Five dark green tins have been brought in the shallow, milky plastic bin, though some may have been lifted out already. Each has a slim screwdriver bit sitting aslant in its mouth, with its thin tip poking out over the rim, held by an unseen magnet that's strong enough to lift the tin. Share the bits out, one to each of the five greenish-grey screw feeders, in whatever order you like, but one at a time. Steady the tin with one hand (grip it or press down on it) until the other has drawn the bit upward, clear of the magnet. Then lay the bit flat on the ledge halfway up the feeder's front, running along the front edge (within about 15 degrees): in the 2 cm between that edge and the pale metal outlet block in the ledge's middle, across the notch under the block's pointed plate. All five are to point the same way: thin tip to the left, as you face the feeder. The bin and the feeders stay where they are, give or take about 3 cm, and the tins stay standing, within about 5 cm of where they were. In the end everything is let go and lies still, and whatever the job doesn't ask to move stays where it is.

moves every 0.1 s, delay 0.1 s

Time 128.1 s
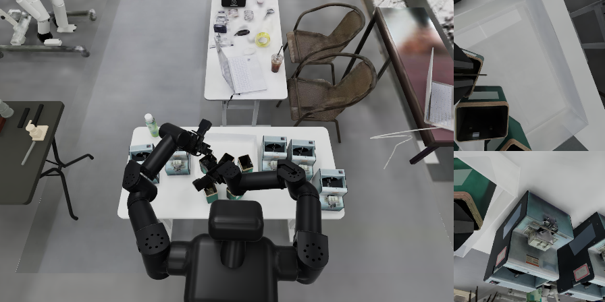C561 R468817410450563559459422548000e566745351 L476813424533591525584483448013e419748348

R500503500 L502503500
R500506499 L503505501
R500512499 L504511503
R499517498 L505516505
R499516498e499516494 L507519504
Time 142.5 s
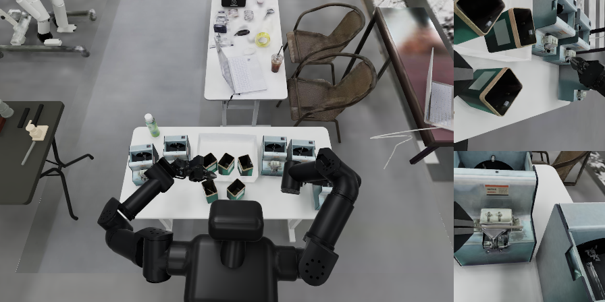C561 R590826404530580552492557418003e595710345 L484813389581558502501501400000e395766316

R502518504
R502517503
R502513502
R501506501
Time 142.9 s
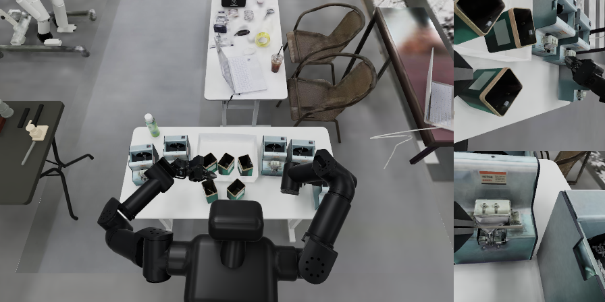C561 R591832406530580553492557418003e594715347 L484813389581558502501501400000e395766316

R500502500
R499500500500499499514
R500500499500499499507
R500500499500500500505
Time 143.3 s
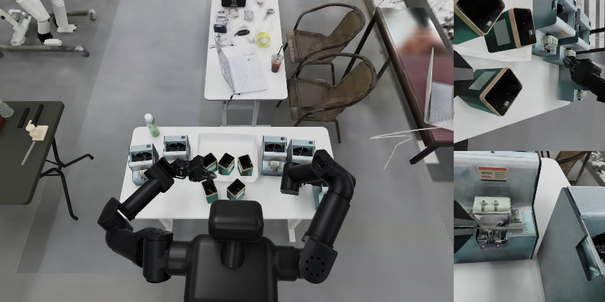C561 R591833406530580553492557418007e593716347 L484813389581558502501501400000e395766316

hold
hold
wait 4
R499495497 L498499501500501500500
R497491494 L495498502500503501500
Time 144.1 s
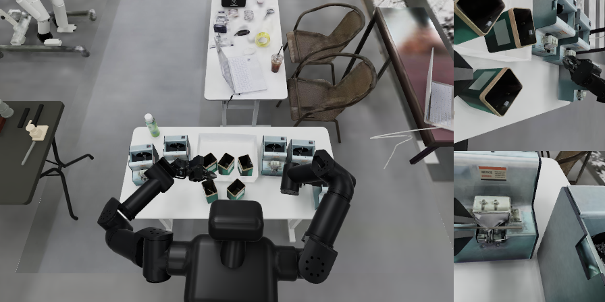C561 R591833405530580552492557418009e594715347 L484813389581558501501501400000e395766316

R486483489500501500506 L488502504500508502500
R475478485501502501506 L484507506500511503500
R456478485500507505500 L488509506499508503500
R444481484499512507500 L494507505499505502500
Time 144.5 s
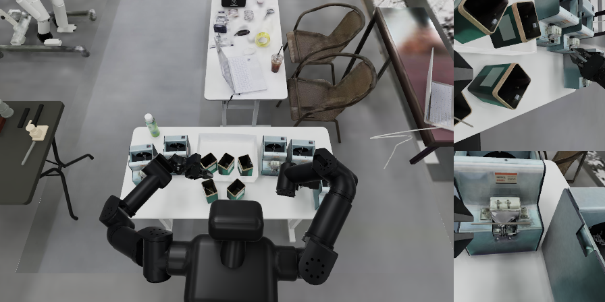C561 R585827399531580550488556418014e593711347 L479814390579560492489501401000e396765319

R435483488498514510500 L499504502
R436488487496516513500 L501502501
R437488489494518514500e484506506 L501501499
R437489488492518515500e484507506 L501502499
